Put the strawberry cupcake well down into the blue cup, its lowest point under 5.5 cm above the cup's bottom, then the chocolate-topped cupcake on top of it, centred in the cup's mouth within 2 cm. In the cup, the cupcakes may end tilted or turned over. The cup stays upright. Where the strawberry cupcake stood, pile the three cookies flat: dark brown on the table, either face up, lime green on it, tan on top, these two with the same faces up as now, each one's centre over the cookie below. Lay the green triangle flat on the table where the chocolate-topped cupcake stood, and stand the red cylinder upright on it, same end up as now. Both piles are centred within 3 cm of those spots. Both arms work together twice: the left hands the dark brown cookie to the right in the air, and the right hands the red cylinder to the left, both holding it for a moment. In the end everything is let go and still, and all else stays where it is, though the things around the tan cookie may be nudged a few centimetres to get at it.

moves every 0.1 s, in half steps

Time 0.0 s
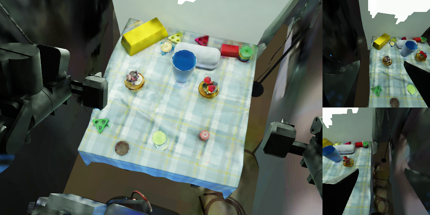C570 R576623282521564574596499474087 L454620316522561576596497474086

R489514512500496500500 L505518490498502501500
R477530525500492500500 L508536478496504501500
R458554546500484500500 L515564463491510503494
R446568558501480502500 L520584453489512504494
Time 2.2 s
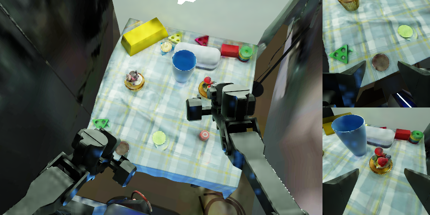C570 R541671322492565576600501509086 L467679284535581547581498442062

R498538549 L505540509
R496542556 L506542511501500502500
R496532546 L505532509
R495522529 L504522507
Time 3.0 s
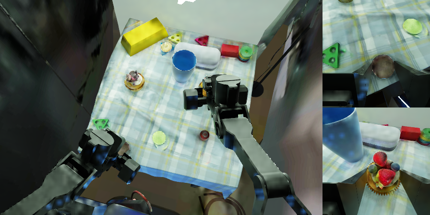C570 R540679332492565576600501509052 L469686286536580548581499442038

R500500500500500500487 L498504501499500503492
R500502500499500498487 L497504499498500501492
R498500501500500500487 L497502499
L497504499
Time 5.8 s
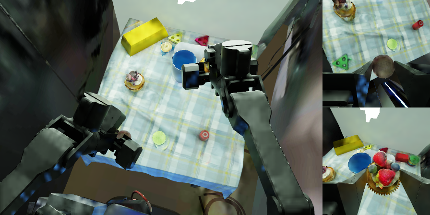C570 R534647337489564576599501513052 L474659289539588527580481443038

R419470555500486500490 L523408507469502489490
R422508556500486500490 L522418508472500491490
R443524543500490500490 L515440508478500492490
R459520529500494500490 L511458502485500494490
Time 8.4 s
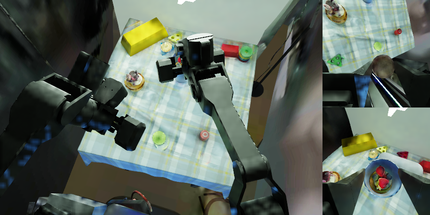C570 R519660348482564574597501522063 L478644290545589509579466449038

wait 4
R503486484
R506472468
R509456446503496495500
R511446433504492492500
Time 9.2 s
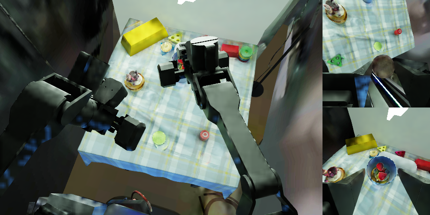C570 R520653340482564575597499524063 L478644290545589509579466449038

R507460420518470473500
R502476411531452456500
R498494406542442437500
R495498405550440430500
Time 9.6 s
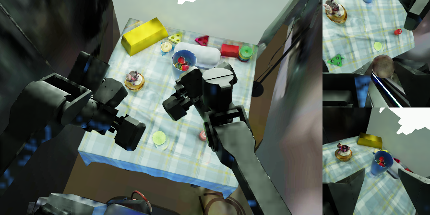C570 R520648323475553581578462549063 L478644290545589509579466449038

R494500407553442427500
R492498408557444424500
R483498413560448423500
R476500417562450422500
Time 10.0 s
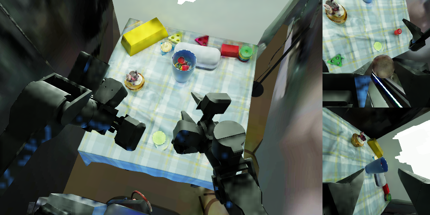C570 R518646305463535586524414545063 L478644290545589509579466449038

R467498427567456423500
R460500431569458422500
R450496439572460425500
R444496445574462426500
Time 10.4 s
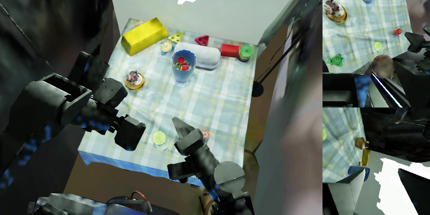C570 R509645291449515584467406497063 L478644290545589509579466449038

R432496453579466429500
R425498460583468432500
R421496466583472438500
R421496472581476445500
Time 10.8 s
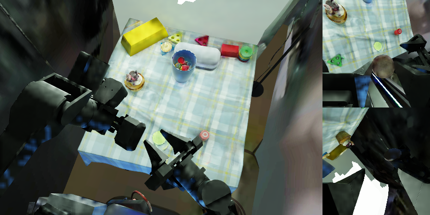C570 R493644283432496573439446441063 L478644290545589509579466449038

R439498481561484462500
R458496489544492475500
R479500494520496489500
R493500498505498496500
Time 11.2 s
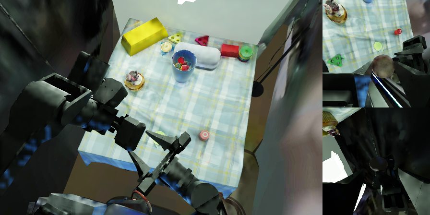C570 R485644280426489566438473426063 L478644290545589509579466449038

hold
hold
hold
hold
R487496513
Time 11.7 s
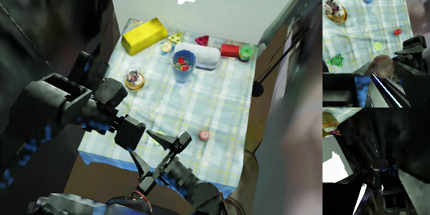C570 R485644281426489567438473427063 L478644290545589509579466449038

R474494523
R468492530
R470494529
R474496523501502502500
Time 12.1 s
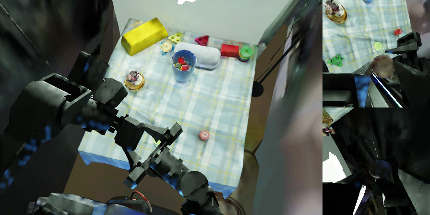C570 R479643286426489566438473426063 L478644290545589509579466449038

R480498517
R491498510500500500467
R496498506502500499467
R499502503500500500480
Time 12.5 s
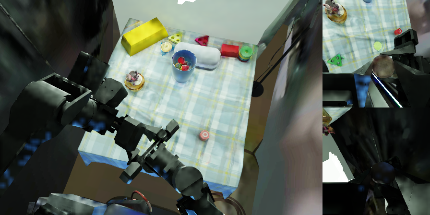C570 R478643288427489567437472427039 L478644290545589509578466448038

R497500499500500500491
R497500499500498500491
R497500499500498500491
hold
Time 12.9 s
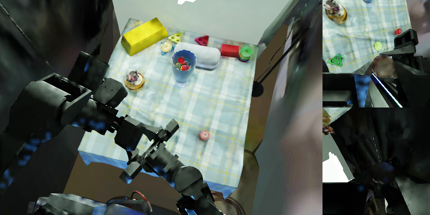C570 R478643288427489567437472427039 L478644290545589509579466449038

hold
hold
L498498501500500500525
L499498503500500500525
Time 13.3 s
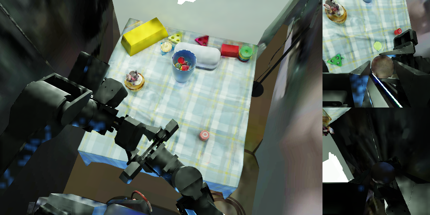C570 R477643288426489567438473427039 L478644290545589509579466449055

L494488500500498500517
L491478497
R527500506500508500490 L480464496502494499500
R551502508500512500490 L476456498502492499500
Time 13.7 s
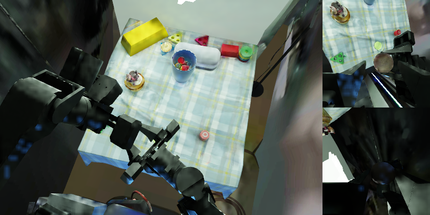C570 R480643288428489568436473428039 L476639290545589510580465451062

R583506514489520506490 L479472513509492501500
R603508518481524513490 L482494527516492503500
R601520523456522538490 L490526546522492503506
R592528528436520560490 L494544557527492504506
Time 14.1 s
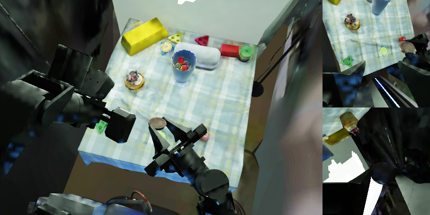C570 R499645293441493581433449447039 L473639297543588523583472452067

R575532529422520577490 L500554563528494503507
R567536530421520584490 L500554563529492505500
R562538534424524589490 L500554563528492503506
R561538536429528591490 L498554562528492503500
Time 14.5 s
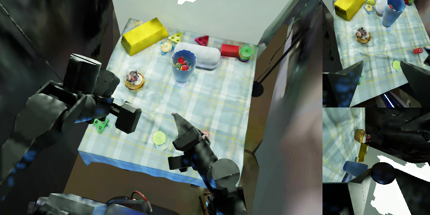C570 R513652300455510589474404498039 L473650309539582542586484452074

R559542543435534594490 L498554562528490501506
R561544549437538595490 L500554561528490501500
R557550557442542598490 L499550559528490501506
R555552562447544598490 L498550558526490502500
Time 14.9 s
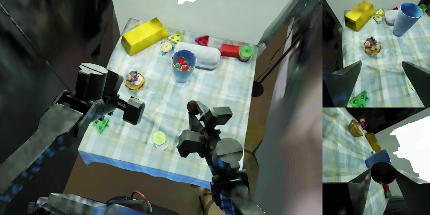C570 R525662310471525592542417536039 L473661321535572559589493455081

R552558567450548597490 L498544549522490501505
R554560573452552596490 L500536542519492500500
R551558571459554592490 L499526530513494500500
R548554568466554587490 L501516521509496501500
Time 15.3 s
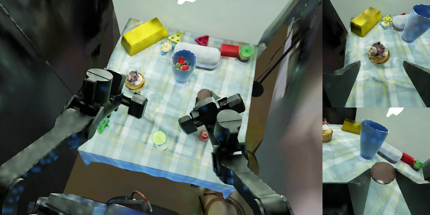C570 R536674324485540590592473527039 L473668328532565569591498459084

R536540551476542565490 L499508509
R524528534485530543490 L499502503
R511514515494514519490
R506506506497506505490
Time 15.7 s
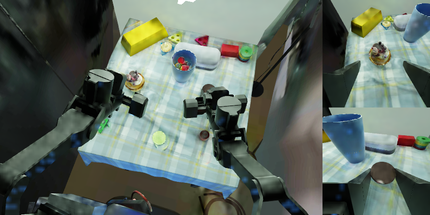C570 R540680329491545589600501510039 L473669329531565570591499460084

hold
hold
hold
hold
R497510505 L506516517
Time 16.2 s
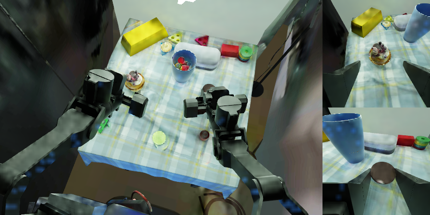C570 R540680330491546589600501509039 L473669329531565570592499460084

R499522509 L513530533
R499528509 L520544546
R500526506 L522546552
R501522504 L518536540
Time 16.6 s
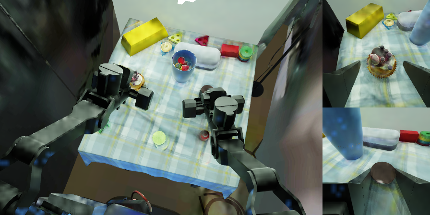C570 R540685331491546588600501509039 L476677338531565570592499460084

R499518503 L511524526
R500510500500498500518 L506512513499500498460
R502504499500498500518 L504506505499500498460
R500500500500500500513 L503502501500500500469
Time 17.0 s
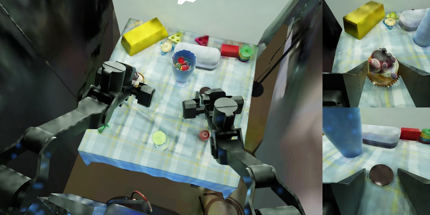C570 R540687331491546588599501510057 L477679340531564570592499460052

L502502499500500500487
L500502500500500500489
L500502500500500500489
L499502498500500500489
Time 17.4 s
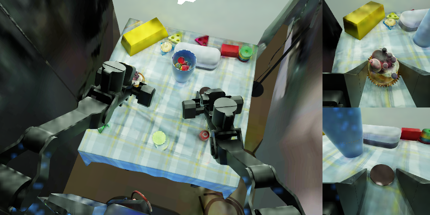C570 R539687331491546588599501510054 L477679341531564570592499460051

hold
R499482492 L504482499
R501464483 L508462497
R489460455492496501500 L513424500500504500490
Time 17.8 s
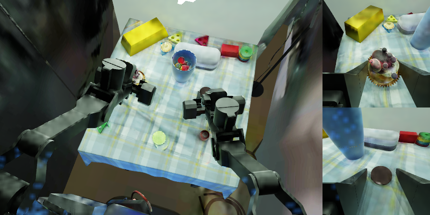C570 R539682329491546588599500510054 L478674340531565570592499460051

R475464432485492499500 L515402501
R459484410478488497500 L527396506500506500490
R448498397473486496500 L542402505500508500490
R436502397471480495500 L560422509500512500490
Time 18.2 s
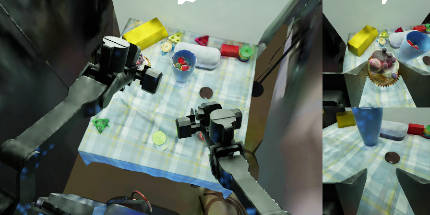C570 R531679311484560579598501519054 L485654342534564568590499456051

R428502404471478495500 L576438512502514499490
R414502419472474493500 L597466518500516500490
R404500429474472492500 L608484520500518500490
R402494447478472492507 L606496519500518500490
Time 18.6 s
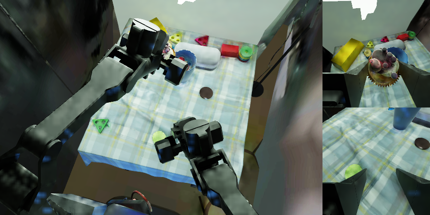C570 R514678295475574562593501537056 L504648346542564564584499446051

R406496458480472492507 L601502519500516500490
R430496475487480494500 L575504515500510500490
R452500482491486497500 L550502511500506500490
R478500492496494499500 L523502505
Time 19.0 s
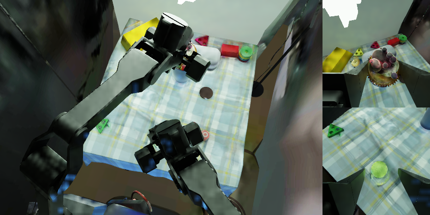C570 R501678290470580552588501548062 L518649349546564561580499440051

R491500499 L509502501
hold
hold
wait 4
R497516503 L500518500
